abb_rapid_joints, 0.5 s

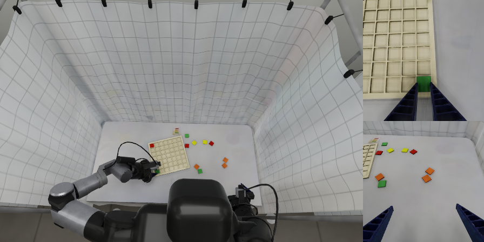R joints 57 -30 9 -141 -13 16 -86, 209 -248 107, 82 14 -56, 15 -99 -2, 103. L joints -31 72 -63 -107 84 29 135, 293 171 22, 16 -56 -81, -96 -26 0, 22. Camera 58 14 1244, 42 1 -91, 2 -100 0
T_ROB_R: MoveAbsJ [57.0,-30.1,9.2,-141.3,-13.4,16.4,-85.8], vmax, fine, tool0;
T_ROB_R: g_MoveTo 103.4;
T_ROB_L: MoveAbsJ [-31.3,71.7,-62.5,-107.0,83.9,28.6,134.5], vmax, fine, tool0;
T_ROB_L: g_MoveTo 22.1;

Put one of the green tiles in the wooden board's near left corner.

T_ROB_L: MoveAbsJ [-31.0,71.5,-62.7,-106.7,83.5,28.4,134.4], vmax, fine, tool0;
T_ROB_L: g_MoveTo 13.7;
